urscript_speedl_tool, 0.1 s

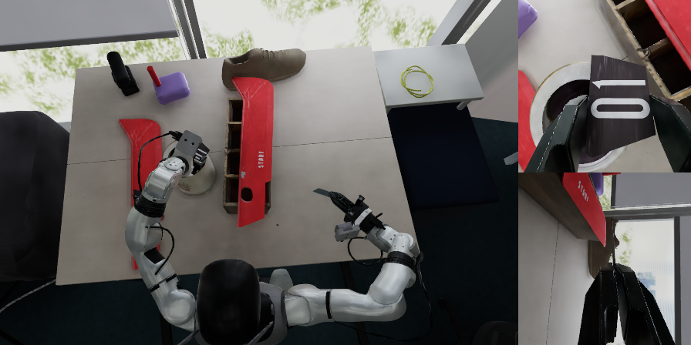R 193 841 234, -67 22 71, -8 -97 22, 2. L -187 844 356, 21 76 62, 89 12 -45, 48. Camera 1059, -1 94 34, 100 1 0

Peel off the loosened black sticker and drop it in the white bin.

speedl(in_tool([0.000, 0.000, 0.000, 0.00, 0.00, 0.00]), a=5) # right
rq_move(255) # right
speedl(in_tool([-0.072, -0.085, -0.006, -0.14, -0.30, 0.33]), a=5) # left
rq_move(138) # left
